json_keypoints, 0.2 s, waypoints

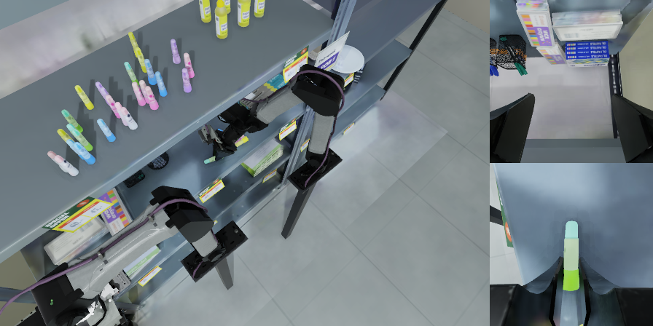R 265 25 27, 18 76 -63, 98 -21 3, 16. L 112 506 231, 48 1 -87, 0 100 2, 87. Camera -228 296 967, 37 -31 -87, -64 -77 0
{"right": {"points": [242.6, -65.8, 102.4, 246.9, 29.0, 26.6, 282.2, 21.4, 27.8]}, "left": {"points": [53.6, 504.1, 336.0, 111.8, 559.3, 231.9, 111.5, 452.3, 230.1]}}

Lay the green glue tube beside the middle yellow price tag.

{"right": {"points": [240.7, -65.8, 96.8, 250.0, 28.0, 21.9, 269.7, 24.2, 22.3]}, "left": {"points": [53.6, 504.0, 336.1, 111.8, 559.2, 232.0, 111.6, 452.2, 230.3]}}
